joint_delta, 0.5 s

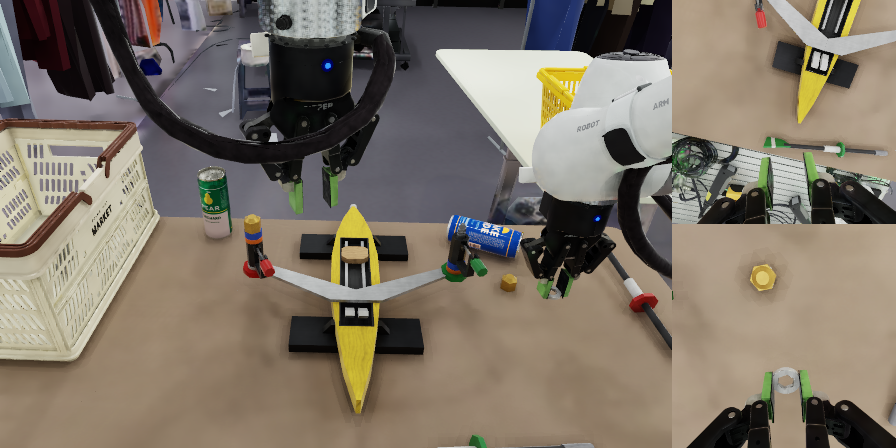R joints 7 -2 1 -133 0 132 1, 500 -333 80, 0 0 -100, 14 -99 0, 27. L joints -35 -5 -11 -102 0 98 -68, 371 22 307, 0 0 -100, 40 -92 0, 31. Camera -93 -8 585, 83 1 -56, 2 -100 2

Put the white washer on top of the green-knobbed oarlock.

R515473517635502333569474 L500500500500500500500501
